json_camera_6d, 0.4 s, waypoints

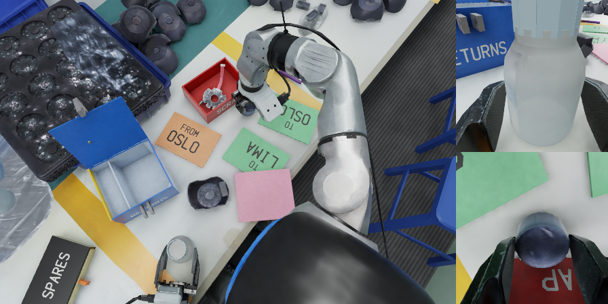R 53 -118 738, 1 32 95, -79 58 -19, 42. L -101 213 617, 9 -94 33, 100 9 -2, 55. Camera 690, 0 -31 -95
{"right": {"position": [0.053, -0.118, 0.738], "rotation": [0.607, 0.751, -0.258, -0.794, 0.577, -0.189], "gripper": 0.042}, "left": {"position": [-0.101, 0.213, 0.617], "rotation": [0.006, -0.332, -0.943, 0.996, 0.088, -0.025], "gripper": 0.055}}

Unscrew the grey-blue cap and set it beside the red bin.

{"right": {"position": [0.053, -0.119, 0.741], "rotation": [0.606, 0.755, -0.251, -0.795, 0.579, -0.179], "gripper": 0.056}, "left": {"position": [-0.101, 0.212, 0.617], "rotation": [0.002, -0.341, -0.940, 0.995, 0.092, -0.032], "gripper": 0.040}}
